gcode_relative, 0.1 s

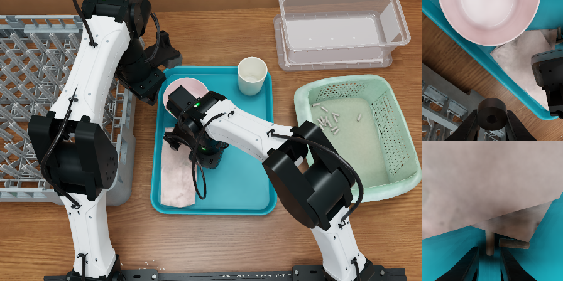R 297 26 16, -1 -1 -100, 93 -37 -1, 16. L 392 158 158, -13 -11 -99, -70 -70 17, 21. Camera 9 19 868, 36 1 -93, -2 -100 -1

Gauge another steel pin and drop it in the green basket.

T1 G91 G1 X1.6 Y2.1 Z0.0 A0.5 B-0.6 C0.5 S0.0
T2 G91 G1 X0.0 Y0.0 Z0.0 A0.0 B0.0 C0.0 S0.0
